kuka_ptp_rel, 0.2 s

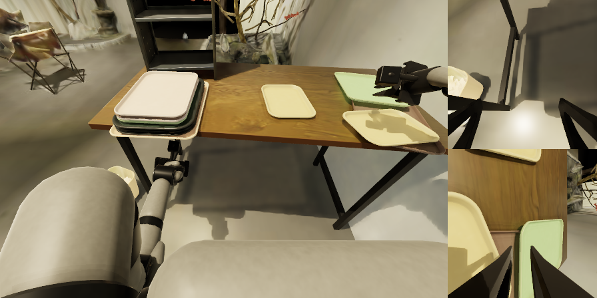R joints -59 83 -56 -91 12 -10 -27, 581 -414 109, 76 19 -62, 65 -15 75, 20. L joints 7 13 0 -97 0 40 1, 584 279 -254, 73 14 -67, 1 -98 -19, 89. Torso joints 360. Base. Camera 63 59 375, 70 0 -71, 0 -100 1

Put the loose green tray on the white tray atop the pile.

R: PTP_REL {A1 3.17, A2 -2.03, A3 4.55, A4 9.71, A5 -1.18, A6 -6.55, A7 -2.44}
R: GRIP(20.6)
